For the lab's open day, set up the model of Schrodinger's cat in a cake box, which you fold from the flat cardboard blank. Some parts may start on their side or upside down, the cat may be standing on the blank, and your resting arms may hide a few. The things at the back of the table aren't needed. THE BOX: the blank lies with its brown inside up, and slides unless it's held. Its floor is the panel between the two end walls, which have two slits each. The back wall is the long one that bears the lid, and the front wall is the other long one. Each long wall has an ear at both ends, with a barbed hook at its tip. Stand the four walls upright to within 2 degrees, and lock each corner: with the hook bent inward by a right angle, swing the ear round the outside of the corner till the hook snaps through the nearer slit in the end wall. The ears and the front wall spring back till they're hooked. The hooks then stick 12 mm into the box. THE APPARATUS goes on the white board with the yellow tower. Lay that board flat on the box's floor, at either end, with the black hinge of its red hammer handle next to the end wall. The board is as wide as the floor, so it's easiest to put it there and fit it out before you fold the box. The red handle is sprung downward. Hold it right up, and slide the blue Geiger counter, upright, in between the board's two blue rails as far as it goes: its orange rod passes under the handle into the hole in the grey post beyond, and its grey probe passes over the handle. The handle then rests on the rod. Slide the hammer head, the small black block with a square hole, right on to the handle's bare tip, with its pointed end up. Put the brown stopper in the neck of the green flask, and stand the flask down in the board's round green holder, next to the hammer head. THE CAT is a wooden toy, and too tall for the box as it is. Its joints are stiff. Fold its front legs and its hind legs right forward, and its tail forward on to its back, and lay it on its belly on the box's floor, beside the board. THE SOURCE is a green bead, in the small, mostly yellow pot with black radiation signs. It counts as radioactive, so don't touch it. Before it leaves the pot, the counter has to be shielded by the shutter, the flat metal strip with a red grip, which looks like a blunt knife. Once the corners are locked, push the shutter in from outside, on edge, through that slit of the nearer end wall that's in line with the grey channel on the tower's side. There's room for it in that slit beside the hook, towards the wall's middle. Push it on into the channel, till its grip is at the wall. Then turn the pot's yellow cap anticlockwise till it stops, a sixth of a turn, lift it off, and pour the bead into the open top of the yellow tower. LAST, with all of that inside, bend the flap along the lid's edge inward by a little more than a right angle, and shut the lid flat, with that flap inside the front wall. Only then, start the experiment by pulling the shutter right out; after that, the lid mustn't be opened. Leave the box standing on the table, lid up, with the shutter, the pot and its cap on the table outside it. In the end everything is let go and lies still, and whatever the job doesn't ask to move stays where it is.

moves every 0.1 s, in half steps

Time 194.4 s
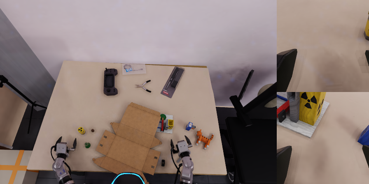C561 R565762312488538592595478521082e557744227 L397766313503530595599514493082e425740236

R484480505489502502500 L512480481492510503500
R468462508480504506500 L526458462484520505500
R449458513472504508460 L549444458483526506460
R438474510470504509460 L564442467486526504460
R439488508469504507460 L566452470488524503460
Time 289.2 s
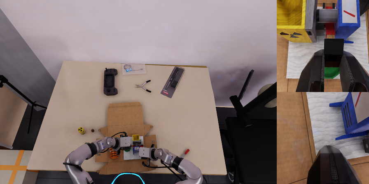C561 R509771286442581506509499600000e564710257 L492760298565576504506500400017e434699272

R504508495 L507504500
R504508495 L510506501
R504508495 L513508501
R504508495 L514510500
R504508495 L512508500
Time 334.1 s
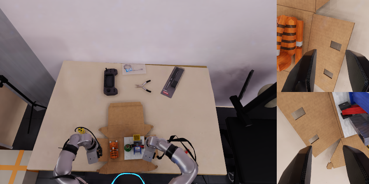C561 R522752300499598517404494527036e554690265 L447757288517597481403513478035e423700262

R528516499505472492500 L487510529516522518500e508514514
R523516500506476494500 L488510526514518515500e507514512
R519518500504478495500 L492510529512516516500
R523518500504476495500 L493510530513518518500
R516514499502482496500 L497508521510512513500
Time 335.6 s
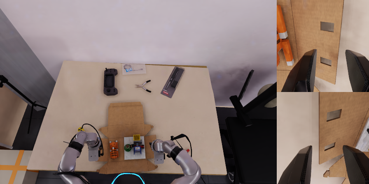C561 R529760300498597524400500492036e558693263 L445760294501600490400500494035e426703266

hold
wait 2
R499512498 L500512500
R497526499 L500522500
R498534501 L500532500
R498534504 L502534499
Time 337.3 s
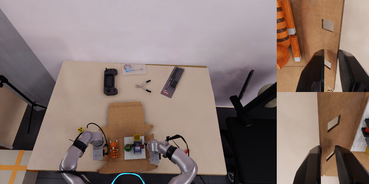C561 R526760301505596526400507496017e555694265 L449759296494600493400494493017e428702267

R435476494499494513492 L563484496494502487492
R435486491499494513494 L552492493495502492494
R447494491496496512500 L540498492495502492500
R459498490496496512500 L528502492496500493500
R469502489496496512490 L520506490496502493490
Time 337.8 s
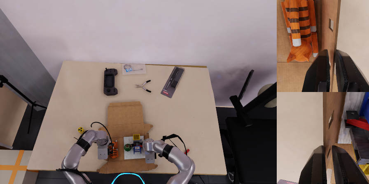C561 R518756301503596528400505495007e551692267 L456755296497600493400496493006e430700269

R474504488495494510490 L518506491496502493490
R485504491496496505500 L518506491496502493500
R487504491496496505500 L515506490494502494500
R490504492 L515506490494502494500
R504504483 L527506483494502494497
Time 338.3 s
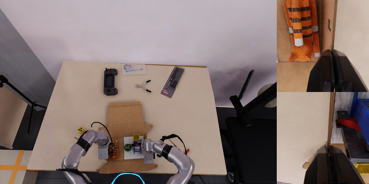C561 R516756301500596527400501494004e552692267 L457755296498600493400497492003e430700269

R517504475 L536506475494502494497
R528504469 L545508467494504494497
R533504470 L544508465495502496497
R534504472 L544508465495502496498
R532504473 L541508467495502496498
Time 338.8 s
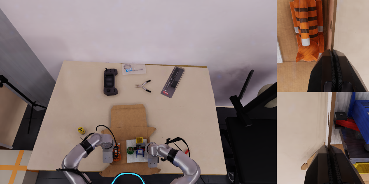C561 R521756296496597526400498494003e557692263 L464755292498600494400498494002e431700270

R525504480 L532508473494500494498
R522504482 L529506475494500494498e509490506
R520504483 L527506479492500495498e510490505
R520504483 L526508477492500495498
R518504484 L523508481495500496498
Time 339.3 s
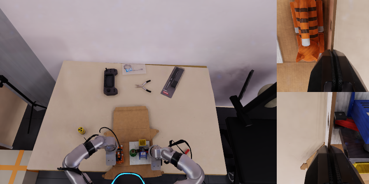C561 R525756293496597526400498494003e560691259 L468755289498600493400498494002e432698270

R516504488498500497498 L520506483495500496498
R506504491498500497514 L519506486495500496514
R500504493500500496507 L519506488495500496507
R497504495e502510503 L518506491495502496500
R496500500 L515504493
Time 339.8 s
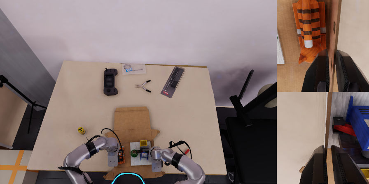C561 R526757291499597524400500494009e561692259 L470756288498600493400498494010e433698271

R495496503 L513504494
R494494506 L512502493
R496494505 L510502494
R495496503 L510502494
R495496503 L510502494
R496496505 L510502494
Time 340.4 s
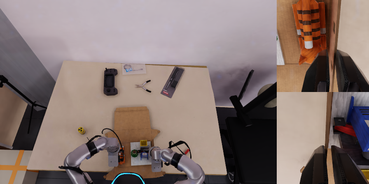C561 R526757291500597525400501494009e561693259 L470756288498600492400498494010e433698271

R496496505 L510502494
R497496502 L507502496
R497498502 L503502498
hold
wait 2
R503498501500498500505 L494500499
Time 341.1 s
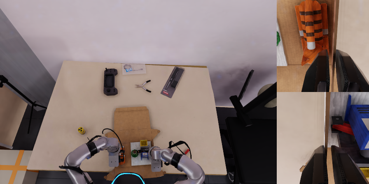C561 R525757291499597525400501494010e561692259 L472756287500600491400500495010e433698271

R508496502498498501505 L489500497
R511472498 L488474496
R514450496 L486450497
R528458473491502496500 L474452474493500504500
R540482451481502496500 L461470449487498501500
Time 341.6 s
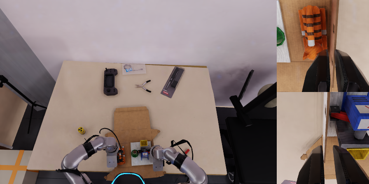C561 R527749290496597526400498492013e563690255 L470750284503599488400502494009e431696269

R537500453482502494500 L461488453488498503500
R538512448482498494487 L462502451489500505491
R546520441481500496487 L457514442487502506491e473492468
R554526431481500496500 L448520431484500505500e466494457
R556534427478498495500 L448528431484502505500
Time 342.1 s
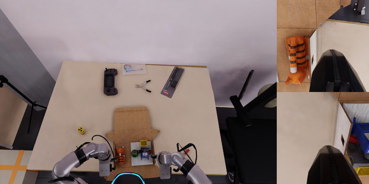C561 R535750279496599515400497494000e567690246 L462751271505597477400503492000e424694261

R556538427480498494500 L449532433485502507500
R553538434480498494500 L452532443488502507500
R545538444481498493500 L460530452490502506500
R537536453482496494500 L464530461492502505500
R531534459485498495500 L468528468493502507500
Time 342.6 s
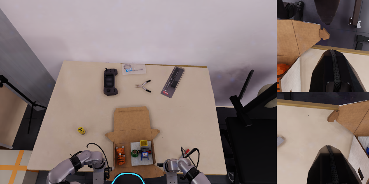C561 R543756269497600505400497492000e570692239 L456757260505595468400503492000e419696254

R527528464488500496500 L471524473494502506500
R521528473490500495500 L479522482497502507500
R514526477492500495500 L484522489497502507500
R510526482492500495500 L486522492498502508500
R508524483492502495500 L485522495500500507500
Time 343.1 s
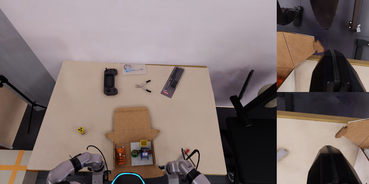C561 R545761266497600502400498492000e570693238 L455761257505594466400503493000e419697254

R509524485492502495500 L483522496500500507500
R509524485492502495500 L486522497500500507500
R509522485495500496500 L486518497500500507500
R509516485495500496500 L485512498500500507500
R509510485495500496500 L485506498500500507500
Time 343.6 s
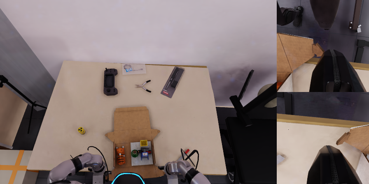C561 R544763266498600502400498492000e570693240 L455763257506594466400503493000e419698255

R509508485492502495500 L485504498500500507500
R511508484492502495500 L486504497500500507500
R509508485493502497500 L486504497500500507500
R509504487 L486504497500500507500
R505502492 L492502498
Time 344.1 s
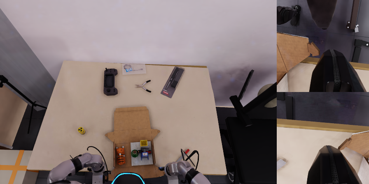C561 R545764265498600500400498492000e570694239 L454764257503594466400501492000e419698255

R504502495 L496502498
hold
hold
hold
hold
R491502501 L511500498
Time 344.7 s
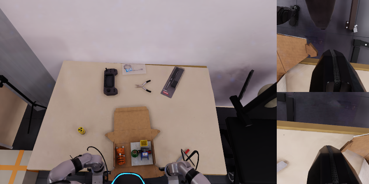C561 R545764264499600499400499492000e570694240 L453764257503594466400500492000e419698255

R482504502 L521502499
R473496503 L525494503
R473488503 L528486506
R473488503 L524486508
R474492500 L525490506
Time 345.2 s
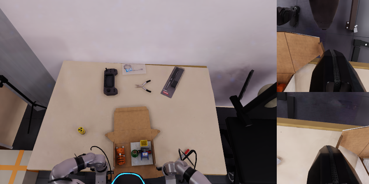C561 R542764265501600500400501492000e570694242 L457763257501594465400499493000e421699258

R477494500 L522494505
R479494501 L520494506
R484496501 L515494505
R489496502 L509494504
R494498501 L507496503
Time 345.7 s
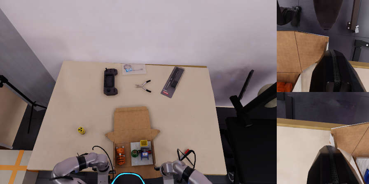C561 R540763265500600500400500492000e569694243 L460763257502594465400499492000e422699260

R494498501 L505496504
R494498501 L505496504
R496498500 L505496504
R496498500 L505496504
L504498502
hold
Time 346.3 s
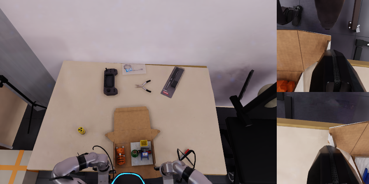C561 R539763265500600500400500492000e569694243 L460763258502594465400500493000e422699260

hold
hold
R506492501500508500500 L490494506500494500500
R512484504499514503500 L481486512501486502500
R512486511499528506500 L483488529503472501500
R508494521498536508500 L487496543502464503500
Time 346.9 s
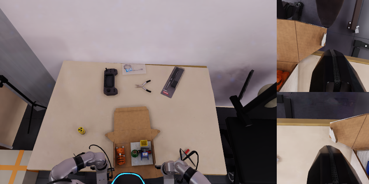C561 R540761266497600500400497502000e570693241 L458761261506594467402500483000e420698257

R503500527497544511500 L491500553502458503500
R505500530499546513500 L490500556503454505500
R504502528497546511500 L489500559505454504500
R502502529499546513500 L489500559505454504500
R502502529499546513500 L490500560505454504500
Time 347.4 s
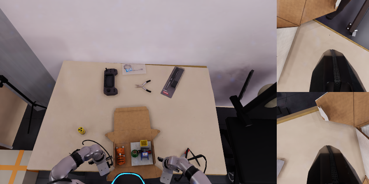C561 R540761272490599501405490531000e570693242 L456761271512595471411497455000e421698258

R502502529500546512500 L490500560505454504500
R502502529499546510500 L489498561506454506500
R503502531497546511500 L489498561506454506500
R505500530499546513500 L490498563505454504500
R505500530499548513500 L490498563505454504500
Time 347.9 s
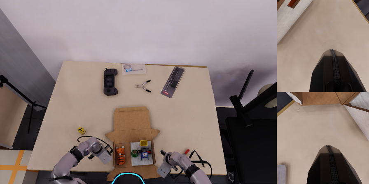C561 R540761278481598505424482562000e570694243 L454762284517596479433495426000e422698260

R505500530500548512500 L488498564507452503500
R504502533500548512500 L487498562508452505500
R504502533500546512500 L487496562508452505500
R504500533500546512500 L487496562506454506500e510514515
R507500533500546512500 L486494565507452503500e511516517
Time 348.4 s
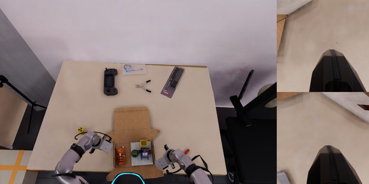C561 R540762285476596512451477584000e569694244 L452762296519597487461495408000e425700264

R505498535500546512500 L487494567507452503500
R505498535500546512500 L486492568508452505500
R503498536500546512500 L485496563506452506500
R505498535500546512500 L483496563506452506500
R506498536500546512500 L483494563508454505500
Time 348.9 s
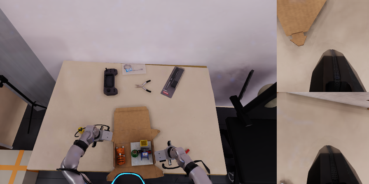C561 R540762291473594519483476596000e569695246 L450763308518598495493496400000e429703269

R506496536502546511500e500512507 L489508550507464503500
R506496536502546511500e501514509 L494522536507476503500
R504492540504546510500 L497518521506488501500
R503486546505546511500 L494506513504492502500
R507492541502546511500 L494496509
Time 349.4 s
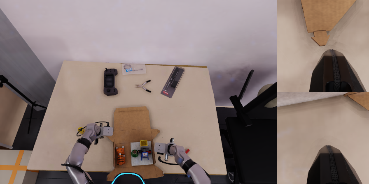C561 R540762297473592527517477596000e568697249 L450766313517599499506498400000e433705272

R507494538502548511500 L494496506
R508496535502546511500 L494496506
R508494535502546511500 L496496505
R509494537502546511500 L496496505
R507494538502548511500 L496496505
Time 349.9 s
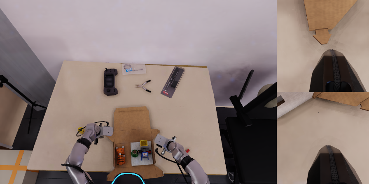C561 R541762303476591534546480586000e567698252 L450766314517599500507499400000e433705272

R509494537502548511500 L498498504
R509492537503546512500 L497498502
R509492537503546512500
R507492538503546512500
R507492538502548511500
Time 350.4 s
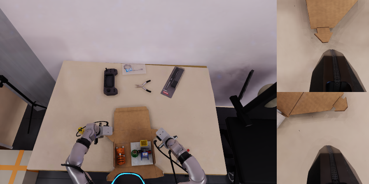C561 R541763310482589541576486564000e564701257 L449766314517599500508499400000e432705271

R507490538502548511500
R507490538502546511500
R509490537503546512500e491522515
R509490537503548512500e491526513
R508486540505548511500
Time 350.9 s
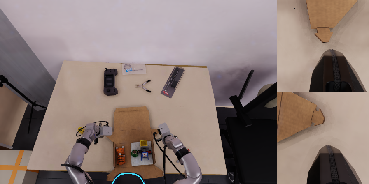C561 R542764315489589544592492538000e562705260 L449766314517599501508499400000e432705271

R506482543506546510500
R509488537505542511500
R509490525504530510500
R507494519505518504500e497526502
R504500514506510501500e498530501
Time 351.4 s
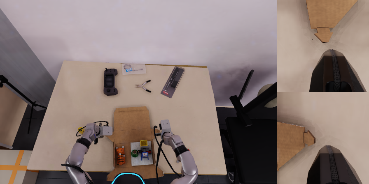C561 R541765320494589546599500513000e559709263 L449766314517599501508499400000e432705271

R502500515506508501500
R508492521508508497500
R505502516506506499500
R507500512505506497500
R509494511505504497500e499518498
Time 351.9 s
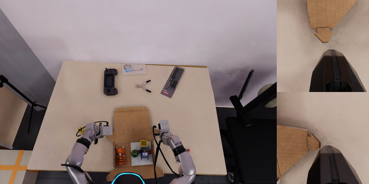C561 R540767321495588546600501509000e558713264 L449766314517599501508499400000e432705271

R508490509505502497500e499514498
R509488511506502499500
R510484513507502496500
R511488510505502497500
R507490507
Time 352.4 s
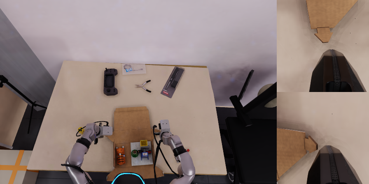C561 R541766322496588547600500508000e558714263 L449766314517599501508499400000e432705271

R503494505
R502494503
R501498502
hold
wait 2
R492500503 L510502508
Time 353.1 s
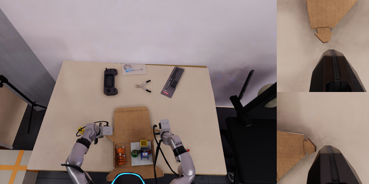C561 R541766323496587548600500508000e558714263 L449766314517599501507499400000e433705272

R483500506 L518502514
R484500505 L516502514
R483494499 L513492506
R480488494e496520498 L517486501
R471488492e493526500 L521488499
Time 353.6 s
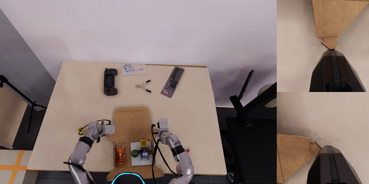C561 R538765323498587548600499507000e557715264 L452765316516599502508500400000e435705273

R474492495 L522494498
R482494497 L523498500
R482498497 L523498500
R485502495 L516498499
R488504496e493516500 L509500499
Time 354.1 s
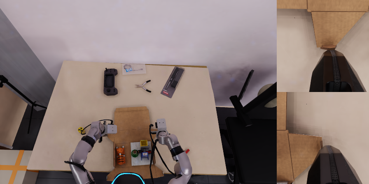C561 R536763323498587549600498507000e556718265 L455764316515599501507500400000e436705274

R491504496e494514499 L506500499
R493502497 L506500499
L506500499
R498502497 L506500499
R496502498 L504500500
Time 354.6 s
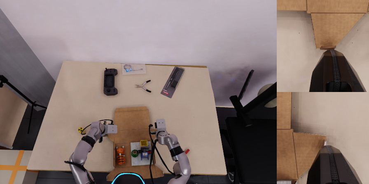C561 R535763323497587549600499508000e555719265 L456764316516599501508500400000e436705274

R496502498 L504500500
hold
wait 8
R504484507501494502500 L488488503500496496500
R507468512503486501500 L477478505499490494500
R502456515503474501500 L469476507498476489500
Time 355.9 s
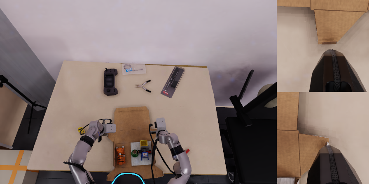C561 R534760324492587549599501514000e555717265 L454762317519598501511499401000e435704273

R495456515504466500500 L469482510498466485500
R484462505504460500500 L471488511497460483540
R481468496504458500500 L473494510494458483540
R475472483504458500500 L479496511494458483529
R468472475506456501500 L481498512494456483510
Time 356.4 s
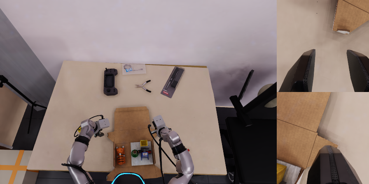C561 R530752324476585548591503540000e556711266 L450759319529596506535495407038e434704272

R464474468507456503500 L489500509494458483500
R462476465508456502500 L492500510494458483500
R458478460508456502500 L496502512494458483500
R459480457507456503500 L499504513494456483500
R460488452508456505500 L502506511494456483500
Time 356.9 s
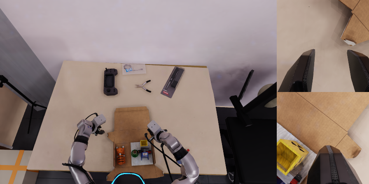C561 R520748314457582539570503571000e561707262 L450758323539591514563485424039e435706273

R462492451508458505500 L504506510494456483500
R463500445508456505500 L506506510494458483500
R467506443508456505500 L507506512494458483500
R474516439509456504500 L509508511494458483500
R475522438509456504500 L511508510494458483500
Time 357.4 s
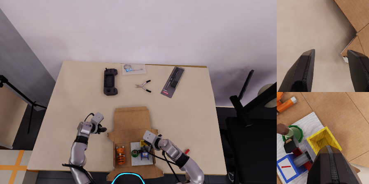C561 R513749300443578525544502590000e565707257 L451758326544586526581474447039e435708273

R485516460507472503500e512516481 L515508509494458483500
R492506484506486501500e505512492 L518508510494460483500
R499496503 L522508510493460481500
R501494506 L527508509494460480500
R504496507 L531508509494460480500
